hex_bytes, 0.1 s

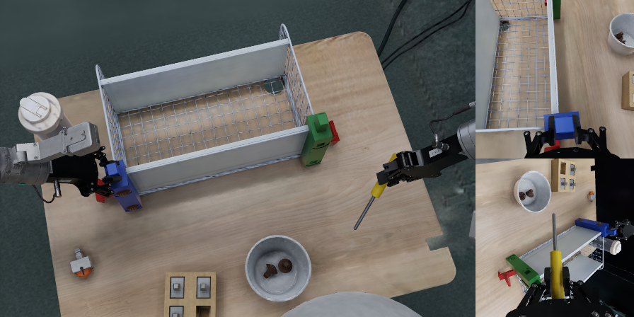R 234 867 255, -62 77 -13, -77 -63 -5, 15. L -228 1016 310, 68 71 17, 25 -1 -97, 22. Camera 1217, 0 95 31, 100 0 0

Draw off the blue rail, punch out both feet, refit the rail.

800800800800800800FFF87780078B800800800FFF
